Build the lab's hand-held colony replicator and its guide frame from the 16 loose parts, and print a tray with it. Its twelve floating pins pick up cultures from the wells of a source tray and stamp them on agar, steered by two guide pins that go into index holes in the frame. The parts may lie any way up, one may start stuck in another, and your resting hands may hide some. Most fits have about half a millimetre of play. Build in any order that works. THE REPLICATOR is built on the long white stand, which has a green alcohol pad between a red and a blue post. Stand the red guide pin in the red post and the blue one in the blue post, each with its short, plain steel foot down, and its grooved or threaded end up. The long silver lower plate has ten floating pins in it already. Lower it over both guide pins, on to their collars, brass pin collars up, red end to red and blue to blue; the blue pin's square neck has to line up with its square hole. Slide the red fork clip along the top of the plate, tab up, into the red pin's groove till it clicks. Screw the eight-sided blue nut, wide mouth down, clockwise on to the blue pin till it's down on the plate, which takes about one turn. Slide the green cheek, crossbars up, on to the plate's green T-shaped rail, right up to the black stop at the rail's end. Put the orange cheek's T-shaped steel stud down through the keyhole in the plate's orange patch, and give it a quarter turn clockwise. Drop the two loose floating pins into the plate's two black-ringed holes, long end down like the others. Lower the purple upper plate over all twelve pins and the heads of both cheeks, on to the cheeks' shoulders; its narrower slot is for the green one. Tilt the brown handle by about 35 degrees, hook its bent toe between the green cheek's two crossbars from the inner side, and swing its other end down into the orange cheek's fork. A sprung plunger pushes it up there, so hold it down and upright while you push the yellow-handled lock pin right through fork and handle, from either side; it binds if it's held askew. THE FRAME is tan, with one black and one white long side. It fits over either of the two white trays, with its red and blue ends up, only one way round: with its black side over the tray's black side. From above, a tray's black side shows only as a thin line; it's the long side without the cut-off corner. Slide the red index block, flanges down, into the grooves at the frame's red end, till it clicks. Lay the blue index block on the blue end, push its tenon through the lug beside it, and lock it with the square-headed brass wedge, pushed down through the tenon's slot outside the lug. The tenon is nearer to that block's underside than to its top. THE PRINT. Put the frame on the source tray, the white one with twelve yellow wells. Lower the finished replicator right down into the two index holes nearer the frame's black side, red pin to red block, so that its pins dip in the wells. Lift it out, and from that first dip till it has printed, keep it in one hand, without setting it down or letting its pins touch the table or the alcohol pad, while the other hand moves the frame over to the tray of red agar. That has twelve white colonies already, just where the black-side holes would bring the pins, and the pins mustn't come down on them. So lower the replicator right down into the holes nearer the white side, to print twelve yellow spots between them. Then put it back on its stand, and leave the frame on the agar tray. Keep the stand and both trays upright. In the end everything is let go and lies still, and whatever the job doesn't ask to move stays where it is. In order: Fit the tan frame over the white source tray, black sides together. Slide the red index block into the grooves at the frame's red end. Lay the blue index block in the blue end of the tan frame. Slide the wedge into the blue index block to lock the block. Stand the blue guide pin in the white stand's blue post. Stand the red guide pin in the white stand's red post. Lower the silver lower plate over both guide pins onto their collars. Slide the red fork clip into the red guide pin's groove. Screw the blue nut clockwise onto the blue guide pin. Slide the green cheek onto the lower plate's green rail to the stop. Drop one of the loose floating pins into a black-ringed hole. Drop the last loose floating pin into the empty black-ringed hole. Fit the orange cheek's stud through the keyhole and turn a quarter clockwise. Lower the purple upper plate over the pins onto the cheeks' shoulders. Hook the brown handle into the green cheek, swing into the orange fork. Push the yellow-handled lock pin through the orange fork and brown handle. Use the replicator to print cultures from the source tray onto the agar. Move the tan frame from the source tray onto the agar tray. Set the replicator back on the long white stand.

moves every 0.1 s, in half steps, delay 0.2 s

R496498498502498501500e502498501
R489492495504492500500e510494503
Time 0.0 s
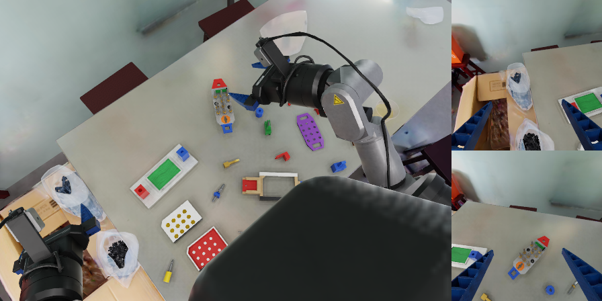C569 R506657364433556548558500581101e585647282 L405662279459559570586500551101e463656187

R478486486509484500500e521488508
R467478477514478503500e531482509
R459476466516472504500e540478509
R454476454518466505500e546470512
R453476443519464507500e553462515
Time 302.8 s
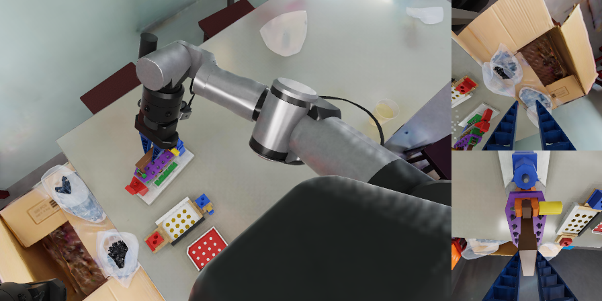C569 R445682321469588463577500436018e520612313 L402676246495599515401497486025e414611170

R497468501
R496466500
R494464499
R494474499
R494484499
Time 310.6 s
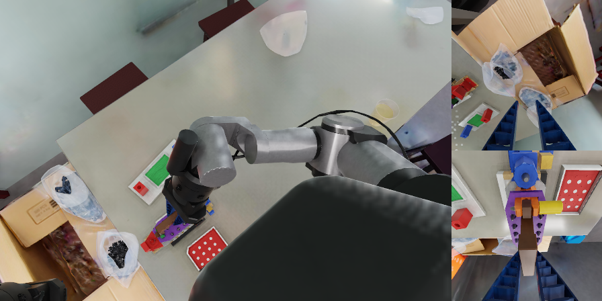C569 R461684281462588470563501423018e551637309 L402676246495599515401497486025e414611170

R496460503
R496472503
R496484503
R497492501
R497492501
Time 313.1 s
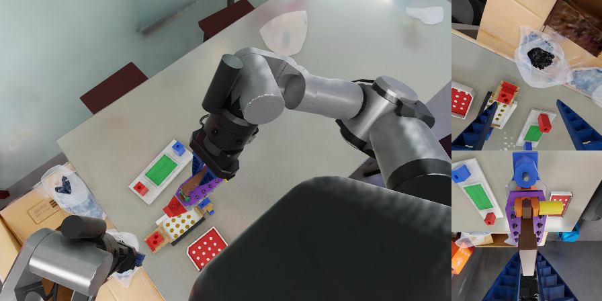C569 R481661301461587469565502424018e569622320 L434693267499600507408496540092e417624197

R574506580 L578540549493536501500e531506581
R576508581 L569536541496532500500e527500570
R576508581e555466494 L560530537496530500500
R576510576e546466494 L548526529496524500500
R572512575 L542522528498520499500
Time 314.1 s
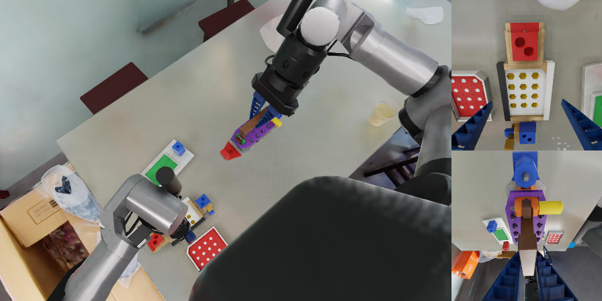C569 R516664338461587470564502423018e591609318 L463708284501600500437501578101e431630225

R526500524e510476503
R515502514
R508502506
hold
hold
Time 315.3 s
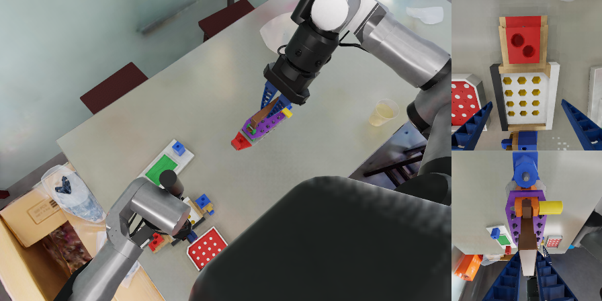C569 R521664343461587470563502423018e593606319 L463714284501600500437500578101e432632225

L501516498499500502473
L501506498499500502473
L501500498498500499484
L501500498498500499488
L500500500500500500488
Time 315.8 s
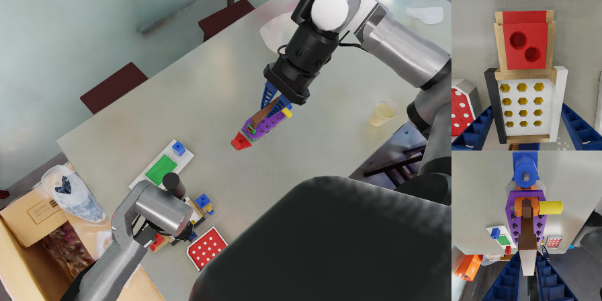C569 R521664343461587470563501423018e593606319 L463718284500600500437500578086e434633225

L500500500500500500488
L500488500
L500474500
L502470501
L500472504
L501482503
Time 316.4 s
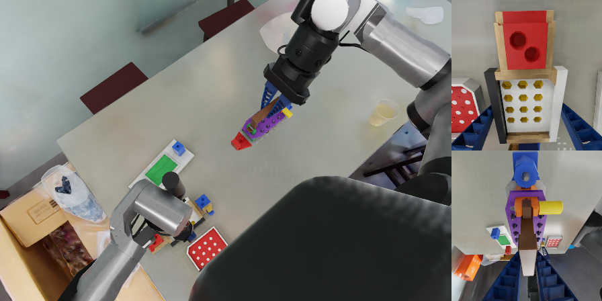C569 R521664343461587470563501423018e593606319 L463715284500600500437500578086e433632225

L500492504
L501496503
L499496502
L499496502
L501496503
L501498503
L501498503
L501496503
L501496503
L501498503
L501498503
L501496503
L501496503
L501498503
L501498503
L501496503
L501496503
L501498503
L501498503
L501496503
L501496503
L501498503
L501498503
L501496503
L505478498
L511458492
L531454475
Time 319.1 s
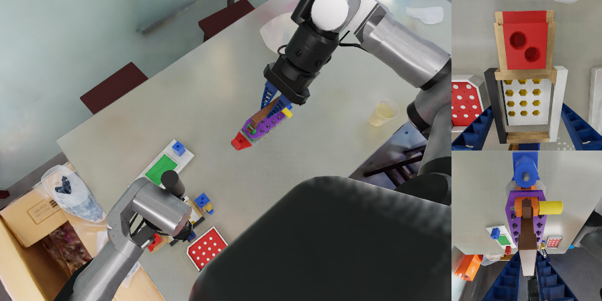C569 R521664343461587470563501423018e593606319 L463712283500600500437500578086e432632225

L549460457501502498490
L559480445
L559496440
L552514446500504500490e502506492
L548522455e503504499
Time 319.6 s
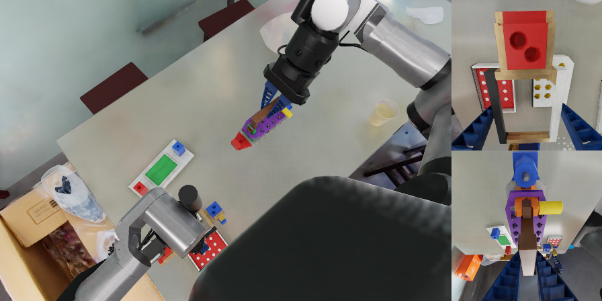C569 R521664343461587470563501423018e593606319 L475704273500600500437500578086e431632222

L528530472
L520536483
L512534490
L508528493
L504514497
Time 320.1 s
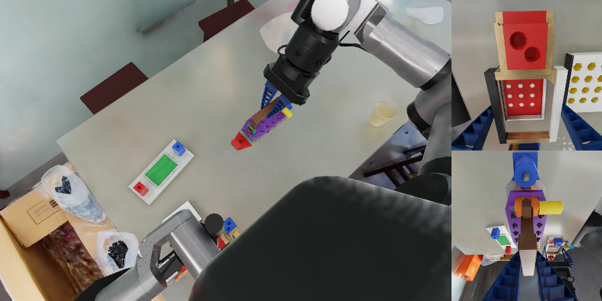C569 R521664343461587470563501423018e593606319 L482711266500600500439500579086e432635220

L503504499
hold
hold
L501504503
L501508503
L501508503
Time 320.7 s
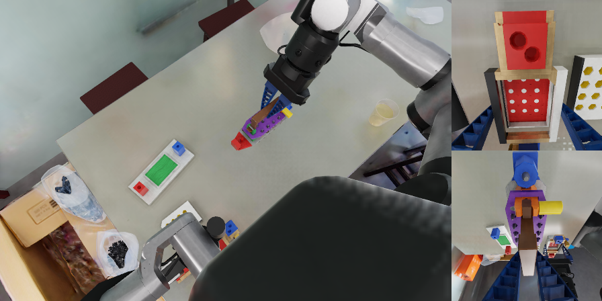C569 R521664343461587470563501423018e593606319 L482714265501600500439500579086e433636220

L502506501
L502504501
L502506501
L502506501
L502506501
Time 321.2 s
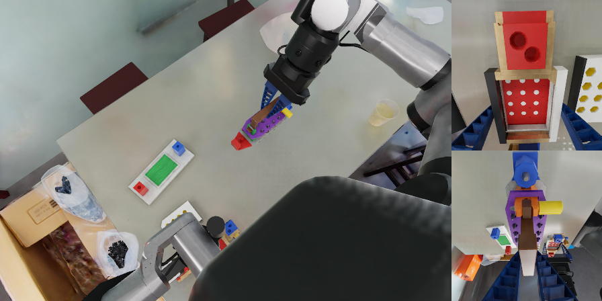C569 R521664343461587470563501423018e593606319 L482716265501600500439500579086e434636220

L500506500
L500500500
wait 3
L500498500
L501496498
L501496498
hold
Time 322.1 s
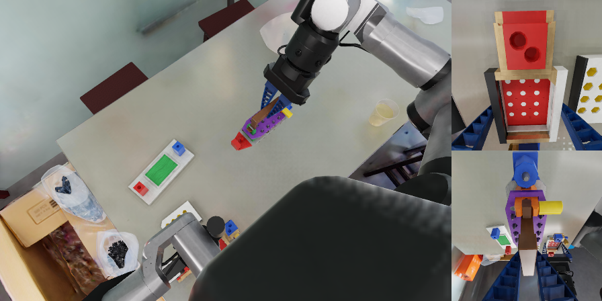C569 R521664343461587470563501423018e593606319 L482716265501600500439500579086e434637220

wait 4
L497498501
hold
hold
L501502503
hold
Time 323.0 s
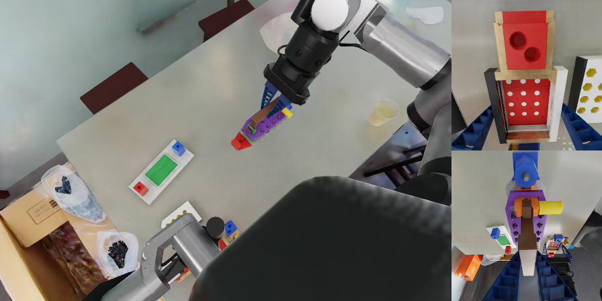C569 R521664343461587470563501423018e593606319 L482715265501600500439500579086e433636219

L501504503
L500502500
L501502498
L503502499
hold
L502502501
L501502503
L499502502
L499502502
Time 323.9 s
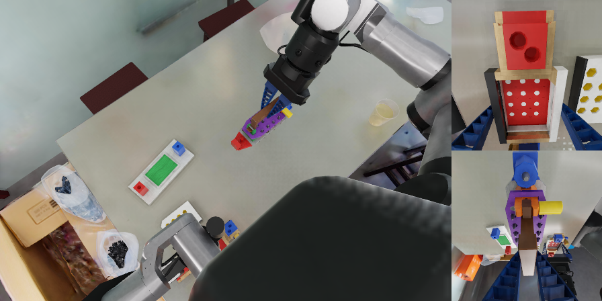C569 R521664343461587470563501423018e593606319 L482716265501600500439500579086e433637219

L497502501
L498502499
L499502497
L501502498
L501504498
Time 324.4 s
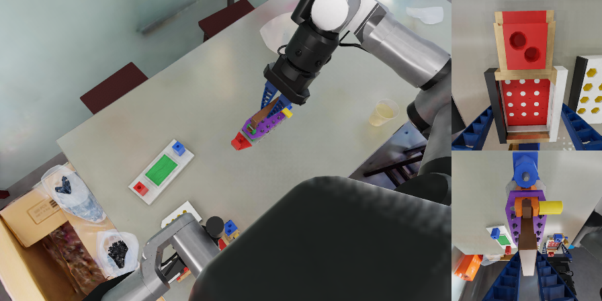C569 R521664343461587470563501423018e593606319 L482716265501600500439500579086e434637219

L500504500
L500506500
L502506501
L502508501
L502510501
L500508500
L502504501
hold
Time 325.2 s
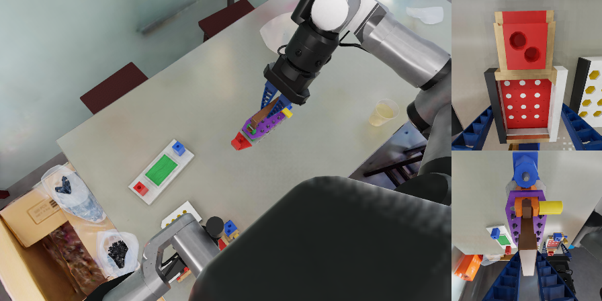C569 R521664343461587470563501423018e593606319 L482718265501600500439500579086e434637219

hold
L501502498502502501514
L501502498502502501512
L501496498500500500509
L500492500
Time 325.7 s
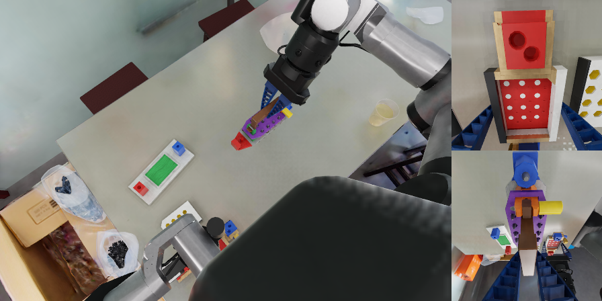C569 R521664343461587470563501423018e593606319 L482718265500600501439499579097e434637219

L498478499
L498464499
L497464501
L499470502
L497484501
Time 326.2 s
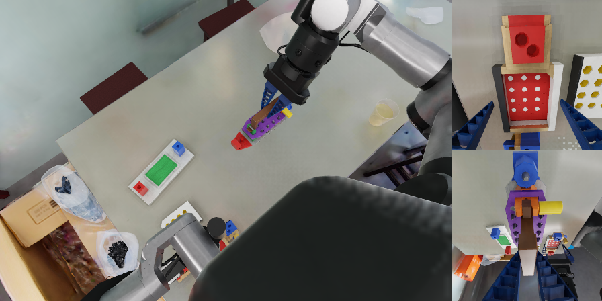C569 R521664343461587470563501423018e593606319 L482713265500600500439500579097e433636220

L499496502
hold
hold
L481498515501498498500
L463496528504496497500
L440492548507492495500
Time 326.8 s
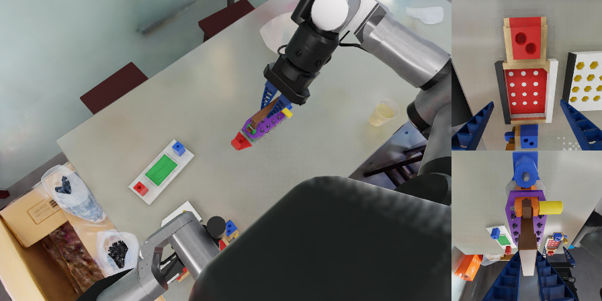C569 R521664343461587470563501423018e593606319 L482710266501600501439500579097e432634220

L429490556508490493500
L410486571508488493460
L405484577509488491460
L401484580511486492460
L405486577509486491477
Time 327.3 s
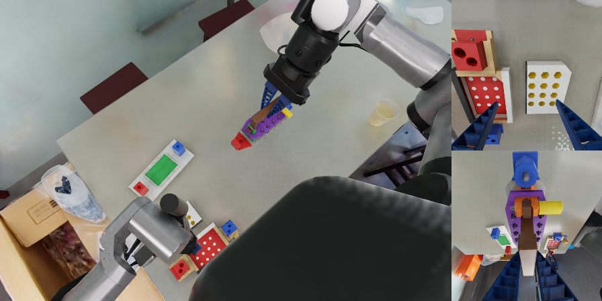C569 R521664343461587470563501423018e593606319 L466707279507600507435500576074e426629218

L416488569509488491489
L420486565508488493500
L432490555505490494500
L441488551505490494500
L452492541505492494500
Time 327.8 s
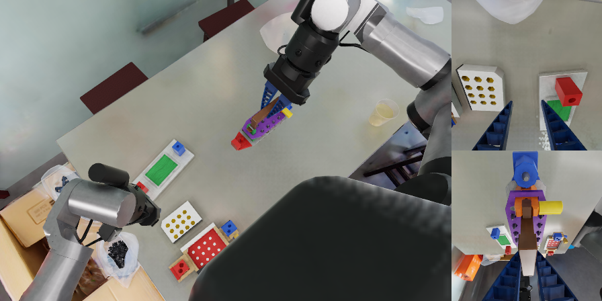C569 R521664343461587470563501423018e593606319 L444704296513598515428499569041e423624221

L457492536504494496500
L470494528503496495500
L477494524502496496500
L487498512
L497498505
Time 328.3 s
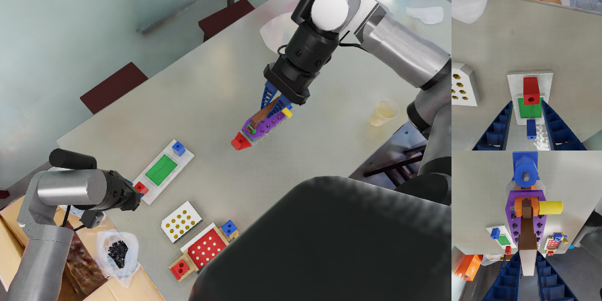C569 R521664343461587470563501423018e593606319 L433703306517597519424501565041e425622226

hold
hold
L504516504
L507534508
L506538505
L505532503500500500500
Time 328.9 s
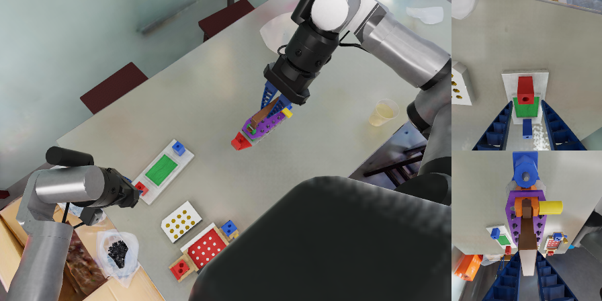C569 R521664343461587470563501423018e593606319 L433704307517597520424501565041e426622228

L504526502
L502524501
L500516500500500500472
L499506497500500500472
L499502497499500502484
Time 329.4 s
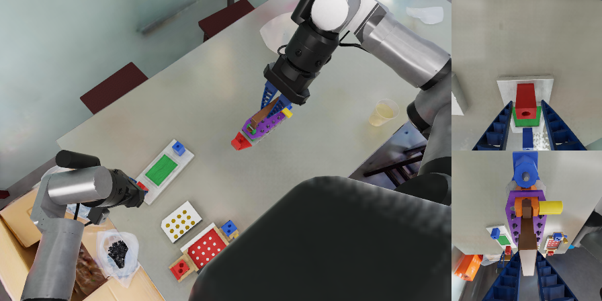C569 R521664343461587470563501423018e593606319 L434711309518596520424500565035e429624230

L498502499499500502488
L498502499499500502488
L496502498500500500488
hold
hold
hold
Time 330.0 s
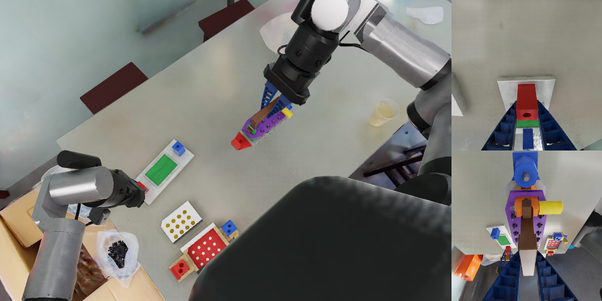C569 R521664343461587470563501423018e593606319 L434711309518596520424501565026e430624231

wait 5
L500502496500504500490
L501502494500508500490
L503502490499508502490
L504502488497508501490
L504502488497512501490
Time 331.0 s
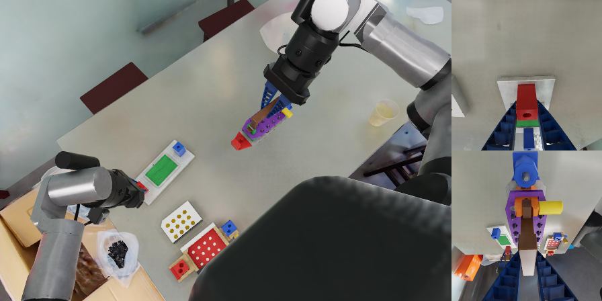C569 R521664343461587470563501423018e593606319 L434711308518596520426500567026e430624230

L505502487498512499490
L505502489498506499490
L504502493
L504502493
L504502493
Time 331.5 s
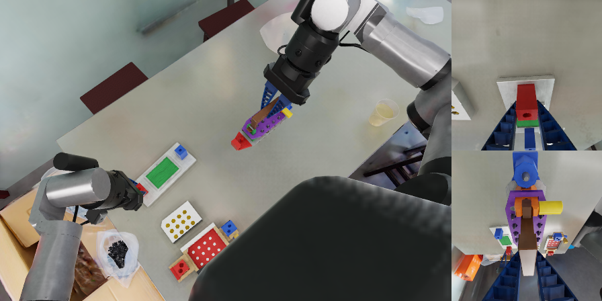C569 R521664343461587470563501423018e593606319 L435711307519596519430500571026e429624230

L504502493
L503502495
L503502495
L503502495
L503502495
L503500495497502501514
L503500495497502501512
L502496496500500500509
L500490500
L496476496
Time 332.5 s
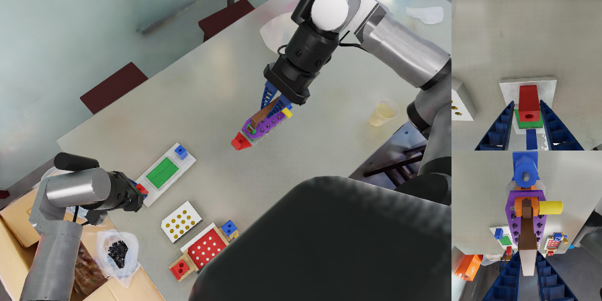C569 R521664343461587470563501423018e593606319 L435711306519596518430500572037e429624229

L494462495
L493460496
L494466499
L497480501
L501490503
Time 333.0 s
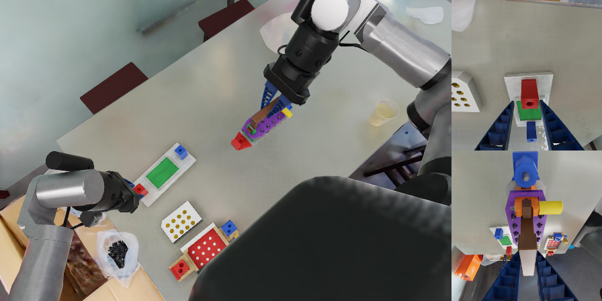C569 R521664343461587470563501423018e593606319 L434705304519596518430500572037e425622227

L503496504
hold
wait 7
R488500478
R477500457
R465496431500500500490
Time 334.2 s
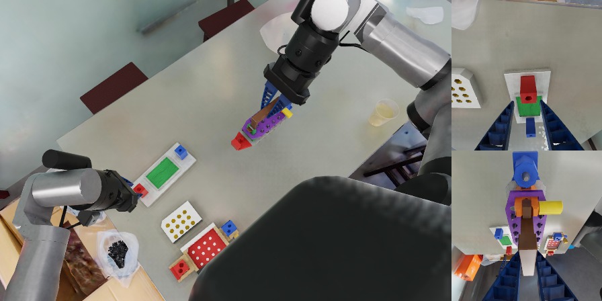C569 R520664342461587470563501422018e593606319 L433703305519596519430500572037e424621226

R459494417
R453492407
R452492404
R450494400
R450496400
